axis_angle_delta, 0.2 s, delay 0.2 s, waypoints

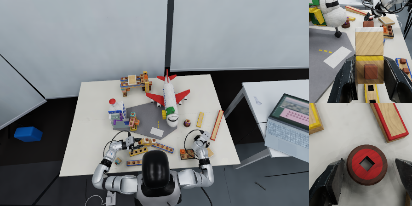R 269 -359 15, 46 -53 -71, -75 -66 1, 71. L 251 76 136, 15 -95 -26, -99 -15 -1, 31. Camera -83 6 1153, 52 -3 -85, -9 -100 -2

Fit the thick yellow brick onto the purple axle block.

right position: 0.2 0.0 0.1; rotation: 0.52 -0.72 0.47 0.9; gripper: 3.9
left position: 0.0 0.1 0.0; rotation: 0.66 -0.30 0.68 0.6; gripper: 1.8
